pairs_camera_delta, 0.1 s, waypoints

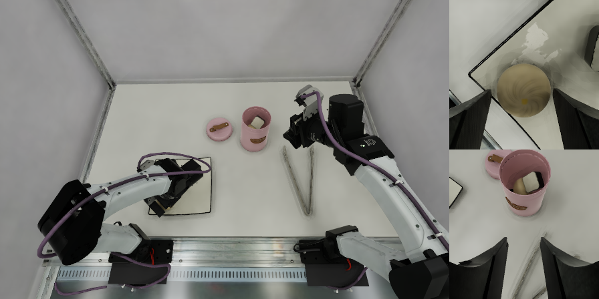R 198 -56 725, -53 -34 78, 79 -54 29, 36. L -202 178 834, -48 26 84, 59 -61 52, 73. Camera 846, -3 -50 -87

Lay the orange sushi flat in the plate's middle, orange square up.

R: position x=+0 y=-1 z=+0 rotation rx=-0.1 ry=+0.1 rz=+0.1 grip=-1 | L: position x=+1 y=-21 z=-34 rotation rx=-0.1 ry=+0.1 rz=-0.7 grip=+1
